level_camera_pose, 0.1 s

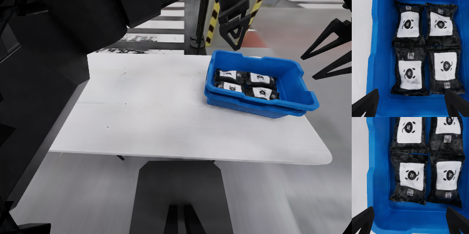R 351 150 241, -35 93 11, 26 -1 96, 82. L 193 149 368, 53 84 -15, -28 0 -96, 76. Base. Camera 331, 0 87 50, 100 0 0
R588538310465593511526499596082 L548537342553584485472500404076 B500500500

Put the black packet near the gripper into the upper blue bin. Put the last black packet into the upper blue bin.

done
